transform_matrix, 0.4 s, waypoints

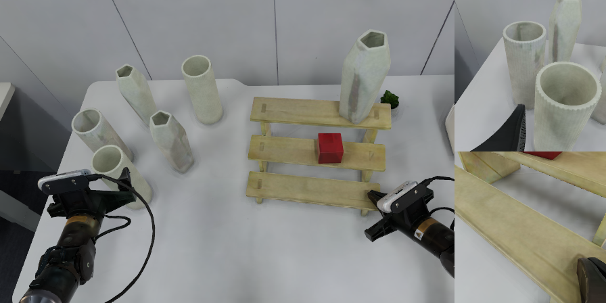R 344 -190 65, 71 51 -49, 60 -80 2, 0. L 304 376 228, 88 20 -43, 22 -97 0, 99. Camera 5 -2 862, 49 17 -86, 8 -99 -14
right matrix: 0.381 0.597 0.706 0.344 0.304 -0.802 0.514 -0.190 0.873 0.019 -0.487 0.065; gripper: 0.000
left matrix: 0.421 0.223 0.879 0.304 0.100 -0.975 0.199 0.376 0.902 0.004 -0.432 0.228; gripper: 0.099

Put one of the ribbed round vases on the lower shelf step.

right matrix: 0.468 0.586 0.662 0.331 0.332 -0.810 0.483 -0.199 0.819 -0.006 -0.573 0.040
left matrix: 0.423 0.224 0.878 0.362 0.096 -0.975 0.202 0.391 0.901 -0.001 -0.434 0.171
